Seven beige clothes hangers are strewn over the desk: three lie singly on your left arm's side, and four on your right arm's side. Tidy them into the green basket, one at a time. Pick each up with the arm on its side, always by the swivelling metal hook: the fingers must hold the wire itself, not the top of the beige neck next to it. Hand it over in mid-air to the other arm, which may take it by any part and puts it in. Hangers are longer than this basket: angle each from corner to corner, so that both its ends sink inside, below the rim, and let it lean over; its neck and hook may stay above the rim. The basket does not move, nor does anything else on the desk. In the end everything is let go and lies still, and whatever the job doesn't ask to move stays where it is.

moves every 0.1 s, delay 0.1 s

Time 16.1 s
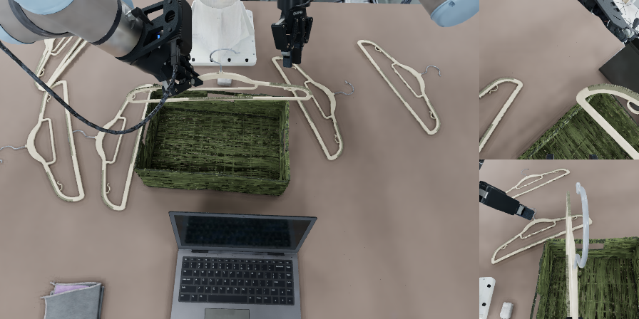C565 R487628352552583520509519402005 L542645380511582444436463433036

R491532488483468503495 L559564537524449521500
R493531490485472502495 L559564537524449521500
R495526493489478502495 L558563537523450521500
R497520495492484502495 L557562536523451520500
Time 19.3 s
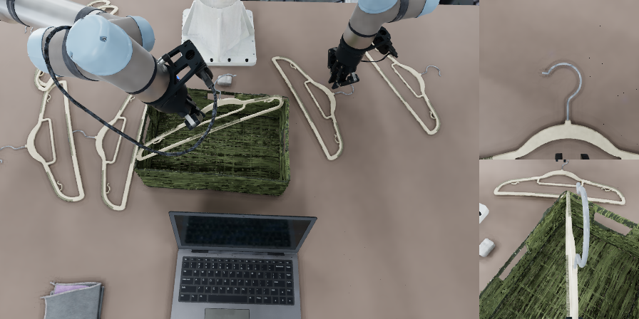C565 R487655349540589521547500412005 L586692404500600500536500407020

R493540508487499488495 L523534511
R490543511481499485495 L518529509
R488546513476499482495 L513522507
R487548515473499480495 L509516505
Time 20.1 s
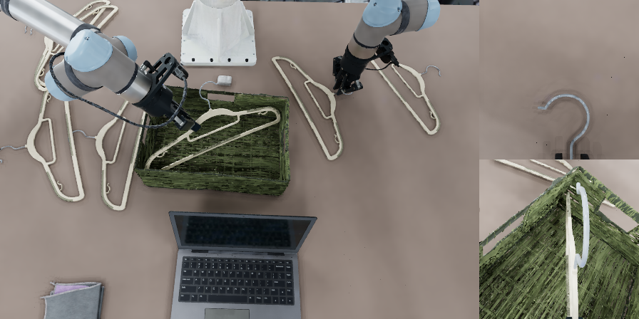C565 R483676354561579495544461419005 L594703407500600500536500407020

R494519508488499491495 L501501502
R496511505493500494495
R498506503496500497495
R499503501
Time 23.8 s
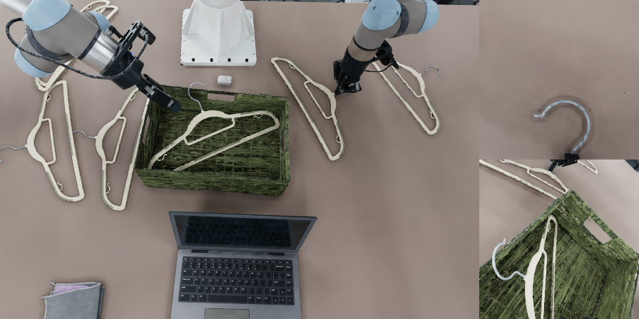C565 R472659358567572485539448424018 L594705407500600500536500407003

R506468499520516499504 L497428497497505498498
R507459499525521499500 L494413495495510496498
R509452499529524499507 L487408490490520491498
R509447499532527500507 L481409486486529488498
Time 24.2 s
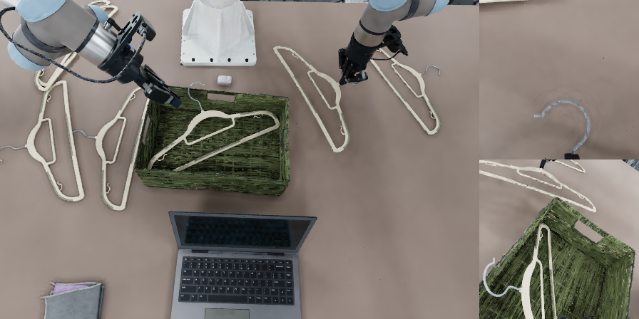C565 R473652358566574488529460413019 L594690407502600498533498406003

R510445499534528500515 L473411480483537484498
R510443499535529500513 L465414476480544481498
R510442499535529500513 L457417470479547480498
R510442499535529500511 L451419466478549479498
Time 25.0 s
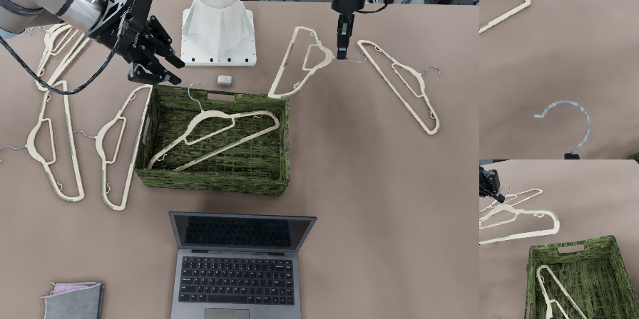C565 R478626357564576501483515402036 L575651393515590459461467414003

R508453499528523500500 L420437448476550478498
R507458499525521499500 L415440446477550478498
R506468500519516499500 L409445443477550478498
R504475500515512500500 L405448440476550478498
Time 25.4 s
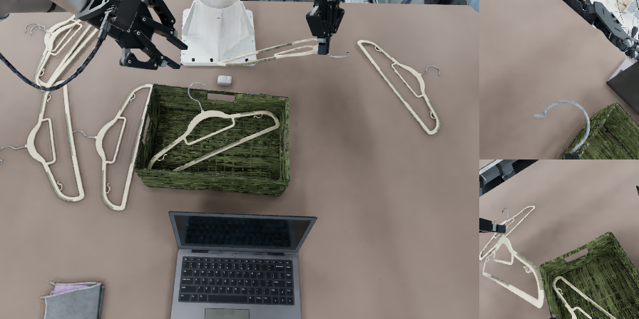C565 R480614356566575506465538414036 L556635381507577437424463446003

R503484499510508500500 L401450438476549478498
R502490499507505500500 L400450435475549478498
R501494499504503500500 L401452436476548478498
R501497499 L402453437476548479498
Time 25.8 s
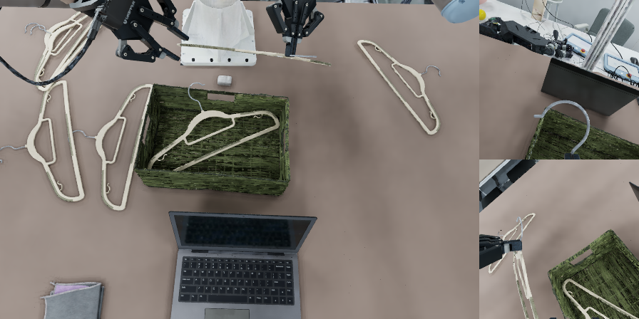C565 R480609357567574508458546422036 L531624367490564424405472489003

L410457442478544481498
L418461448480540483498
L433467457483533486498
L446473465486526488498
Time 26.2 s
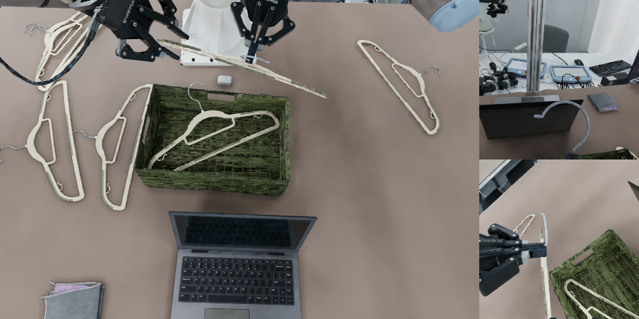C565 R480609356567574508458547423036 L509614354470553421405489529003

L461480475490519492498
L473486483493513494498
L483491490496508497498
L490495494498505498498
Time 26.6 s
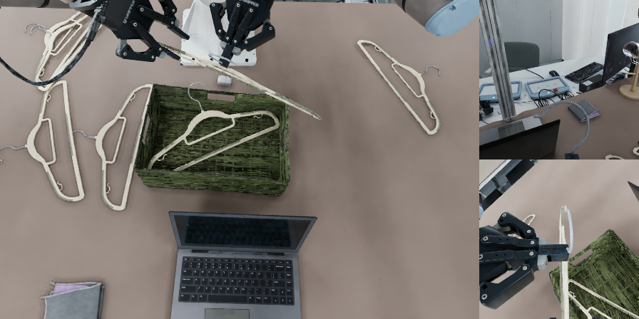C565 R481609356567574508457547423036 L498609347459548422411500547003

L495497497
L497498498
L499498499
hold
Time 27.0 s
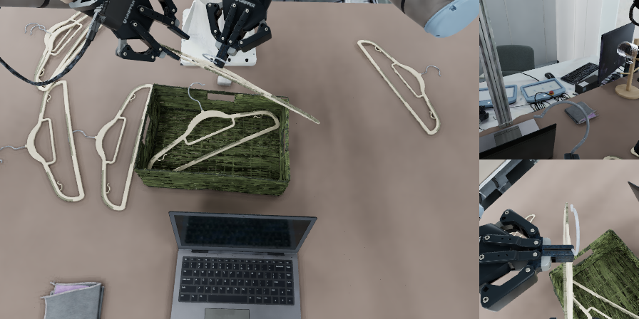C565 R481609356567574508458547423036 L497608346457547423413502549003

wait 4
R505506501
R511512502
R519521504502500500500
R526529505
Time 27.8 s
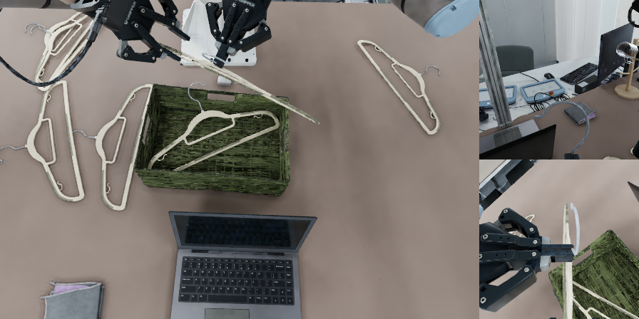C565 R481610356567574508457547423036 L496608346457547423413502550003

R529531506
R530532506
R524525505501499500464
R517518504501499500464
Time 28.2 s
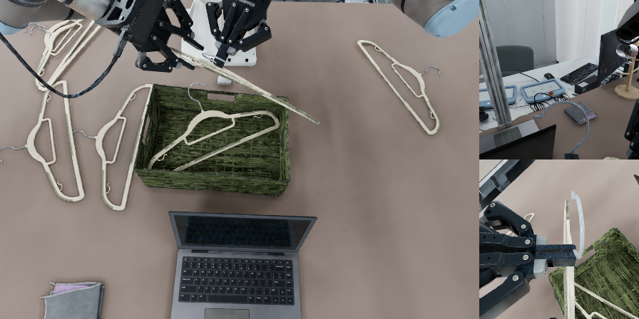C565 R487617357567574509457548423036 L497608346457547423413502549003

R511511502501500500464
R506506502
R504503501500500500473
R503502501500500500488
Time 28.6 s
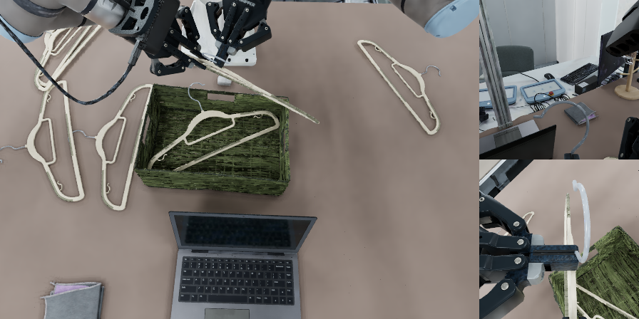C565 R490620358567574510458548423009 L497608346457547423413502549003

R502501501500500500495
R502501501500500500495
R501500501500500500495
hold
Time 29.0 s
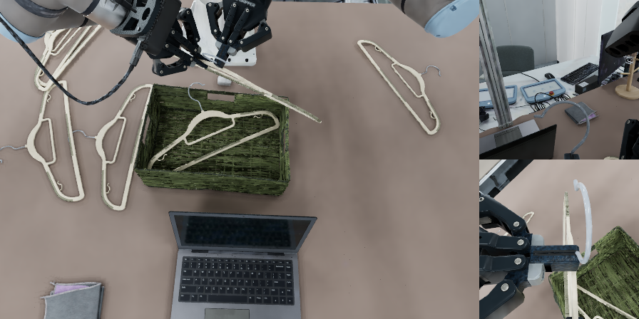C565 R491620358567574510457548423006 L497608346457547423413502549003

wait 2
L499500500500500500534
L499500500500500500534
L500499502500500500534
L501498504500500500534
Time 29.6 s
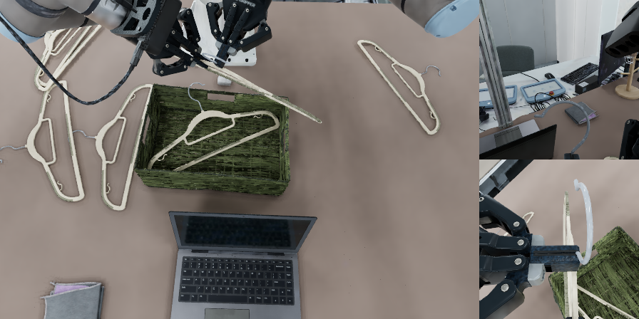C565 R491621358567574510457548423006 L497608346457547423413502549009

L509492516500499500521
L516486527500498501507
L530488537502494502500
L542491543504491504500
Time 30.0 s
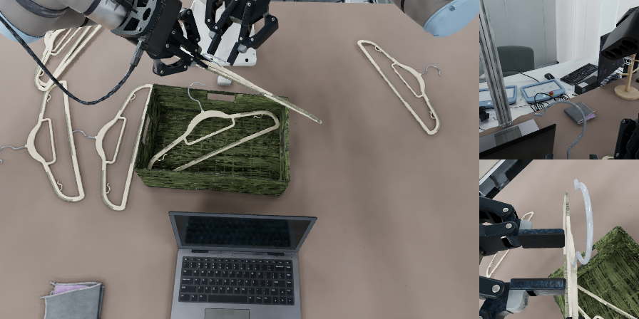C565 R491621358567574510457548424006 L498606349457547423413501549037

R500500500499498500495 L558506544508483507500
R500501499 L571520543511476510500
R499502497497494501495 L585534543514468513500
R497503495495491501495 L596543544516463516500
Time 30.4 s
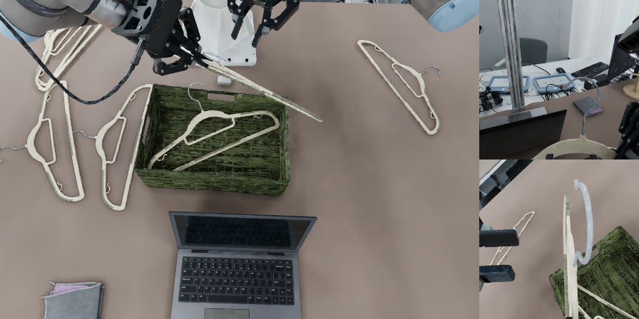C565 R491620358567574510458548423006 L511607359464550421408494538037

R495506492491483502495 L603549545518459517500
R493508489487476502495 L607551546518457518500
R492512486484470503495 L608552546519456519500
R491515485482465503495 L609553547519456519500
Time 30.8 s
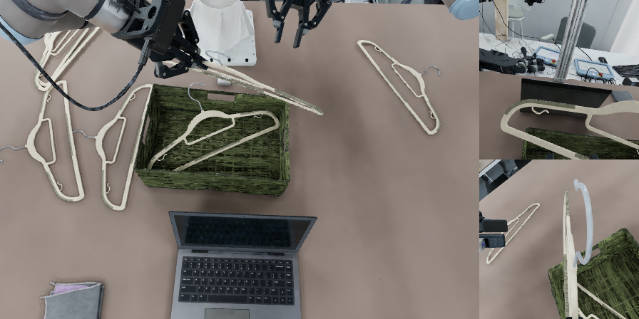C565 R490621357564576513468542415006 L534618370483559421403477504037

R490518483480463503495 L610553547519455519500
R489521483480461504495 L610554548519455519500
R489525483479461504495 L610554548520455518500
R489528483479460504495 L610554548520455518500
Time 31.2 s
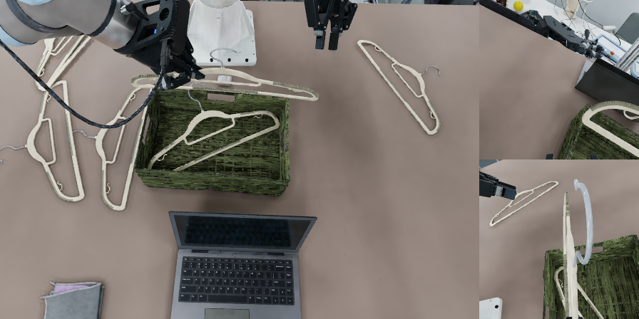C565 R488625354557580519495527404006 L560632380501570429413465464037

R489531483480462503495 L610554549520455518500
R489533484481464503495 L610553549520455519500
R491532485483468503495 L610553549520455519500
R492531488486473503495 L610553549520455519500
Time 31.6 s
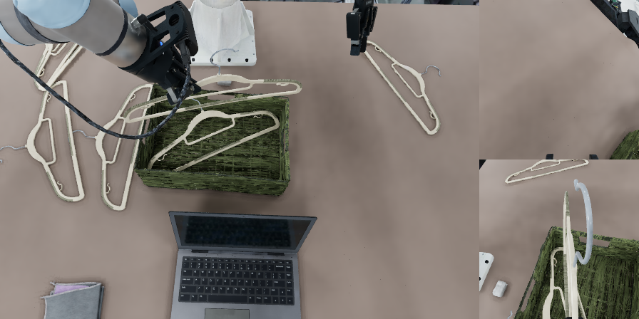C565 R486632350547585522526510404006 L586645392512583445439463430037

R494526491489479502495 L611553549520455518500
R496521494492485502495 L611553549520455518500
R497515496495490501495 L611553549520455518500
R498510497497494501495 L610552550520455518500
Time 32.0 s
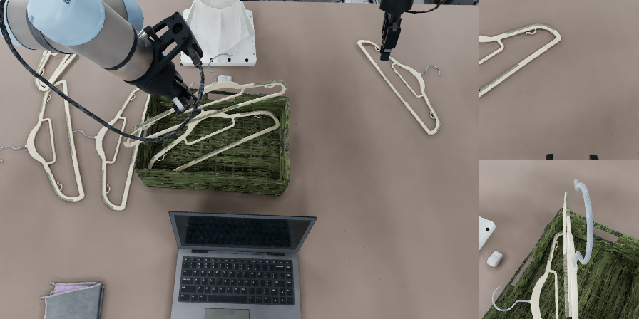C565 R484638348541588522544502410006 L612659403515593466475470408037

R499506498499497501495 L606550548519457518500
R499504499 L601547546519459517500
R500503499 L588541540516464515500
R500502499 L577535535514469513500
